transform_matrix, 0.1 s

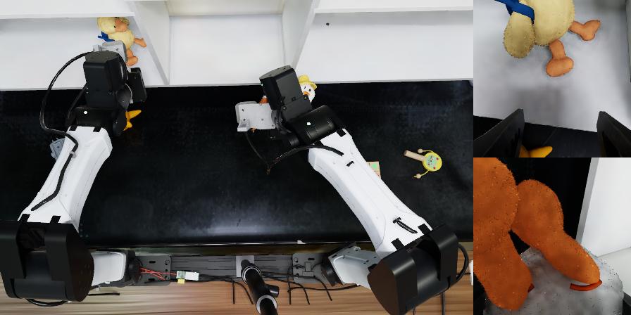R 360 -108 164, 55 4 -83, 82 12 55, 69. L 446 240 157, 75 8 -66, 11 -99 0, 49. Camera 58 -2 880, 25 -2 -97, -2 -100 1
right matrix: -0.123 0.824 0.554 0.360 0.992 0.118 0.045 -0.108 -0.028 0.555 -0.832 0.164; gripper: 0.069
left matrix: 0.653 0.107 0.750 0.446 0.072 -0.994 0.079 0.240 0.754 0.003 -0.657 0.157; gripper: 0.049

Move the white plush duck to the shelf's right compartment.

right matrix: -0.155 0.740 0.655 0.379 0.988 0.118 0.101 -0.178 -0.003 0.663 -0.749 0.159; gripper: 0.044
left matrix: 0.627 0.341 0.700 0.376 0.233 -0.940 0.249 0.263 0.743 0.007 -0.669 0.178; gripper: 0.063
